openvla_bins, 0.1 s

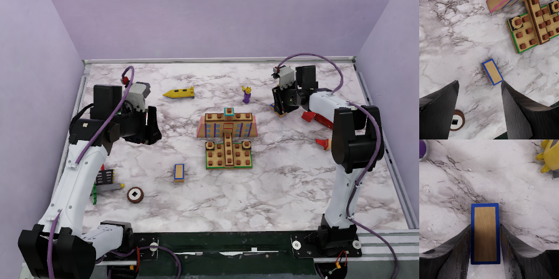R 261 -126 1126, -34 -14 93, 87 -42 26, 31. L -167 -19 858, 43 -15 89, 90 18 -40, 49. Camera 944, 0 -50 -87

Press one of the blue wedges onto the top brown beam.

127 125 118 128 127 127 0 128 128 128 128 128 128 147
